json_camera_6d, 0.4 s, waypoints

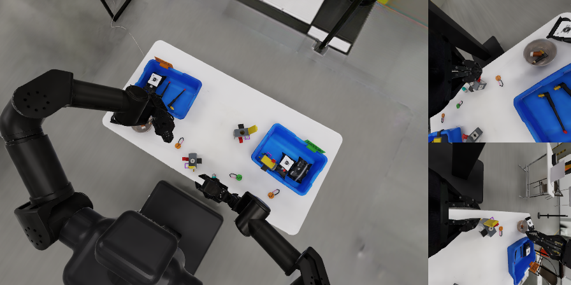R -67 178 1018, -61 -22 76, 50 -85 15, 26. L -208 -14 991, -1 48 88, 88 -41 23, 0. Camera 1152, 0 -17 -98
{"right": {"position": [-0.067, 0.178, 1.018], "rotation": [-0.615, -0.477, -0.628, 0.502, -0.851, 0.155], "gripper": 0.026}, "left": {"position": [-0.208, -0.014, 0.991], "rotation": [-0.474, -0.775, 0.417, 0.880, -0.412, 0.235], "gripper": 0.000}}

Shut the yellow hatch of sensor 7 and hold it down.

{"right": {"position": [-0.068, 0.176, 1.017], "rotation": [-0.617, -0.474, -0.628, 0.499, -0.853, 0.153], "gripper": 0.000}, "left": {"position": [-0.208, -0.007, 0.999], "rotation": [-0.713, -0.598, 0.366, 0.699, -0.640, 0.318], "gripper": 0.000}}
